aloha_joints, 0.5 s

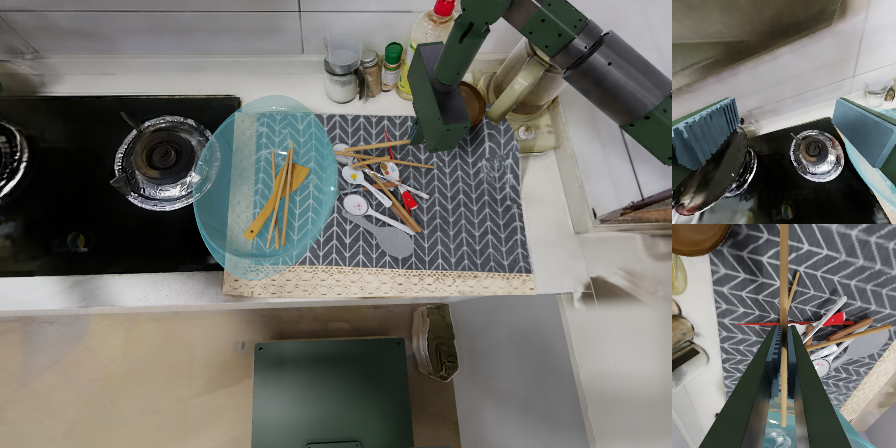R joints 2 79 10 -61 87 99 132, 566 -166 120, -1 1 -100, -99 -14 0, 5. L joints -5 58 -50 -134 -51 125 -47, 458 377 419, 93 2 -36, -10 -95 -31, 86. Camera 226 19 682, 29 -4 -96, -3 -100 3
[-0.095, 1.011, -0.871, -2.343, -0.891, 2.176, -0.821, 1.00, 0.031, 1.379, 0.171, -1.062, 1.520, 1.735, 2.295, 0.06]

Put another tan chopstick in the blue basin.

[-0.095, 1.011, -0.871, -2.343, -0.891, 2.176, -0.821, 1.00, 0.065, 1.420, 0.174, -1.033, 1.528, 1.764, 2.268, 0.00]
